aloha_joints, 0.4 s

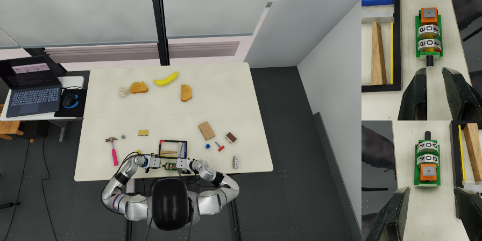R joints -19 -46 34 -44 8 62 47, 178 -37 74, 11 64 -76, 99 -16 1, 48. L joints -24 53 -33 -20 -5 23 -69, 192 79 69, -9 -63 -77, -99 16 -2, 17. Camera 68 -35 1104, 35 -2 -94, -7 -100 0
[-0.419, 0.931, -0.580, -0.351, -0.092, 0.406, -1.203, 0.21, -0.323, -0.805, 0.597, -0.772, 0.144, 1.077, 0.812, 0.58]

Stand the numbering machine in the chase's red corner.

[-0.417, 0.933, -0.578, -0.349, -0.094, 0.408, -1.203, 0.20, -0.332, -0.762, 0.657, -0.726, 0.118, 1.061, 0.777, 0.59]
